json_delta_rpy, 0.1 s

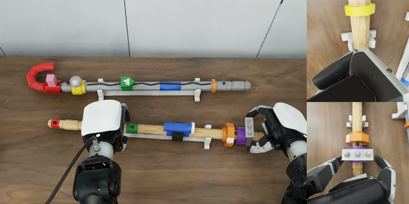R 480 -214 47, 4 47 -88, 100 -6 1, 66, tips -12 114 183, -9 198 178, -16 123 109, -30 128 112, -51 130 118. L 486 75 41, 7 -35 -93, 99 -11 12, 45, tips 50 129 169, 46 192 165, 39 129 100, 54 130 101, 76 130 103. Camera 150 8 844, 46 0 -89, 1 -100 0

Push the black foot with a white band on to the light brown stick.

{"right": {"position": {"x": -3.8, "y": -9.1, "z": 7.5}, "rotation": {"roll": -1.4, "pitch": -1.7, "yaw": -0.1}, "grip": 0.63}, "left": {"position": {"x": -3.0, "y": 10.5, "z": 5.4}, "rotation": {"roll": -1.2, "pitch": -0.3, "yaw": 0.0}, "grip": 0.61}}
